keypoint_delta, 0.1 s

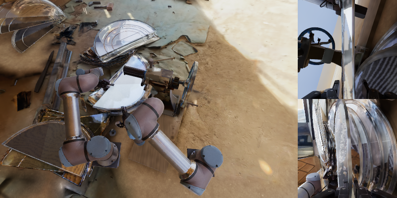R -191 1143 572, -37 42 83, 2 89 -45, 11. L -312 1215 832, 97 9 -21, -14 96 -23, 43. Camera 1357, 2 87 50, 100 -2 0

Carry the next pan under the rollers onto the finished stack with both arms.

R500500500500509495500490505 L501500500501496501499505499
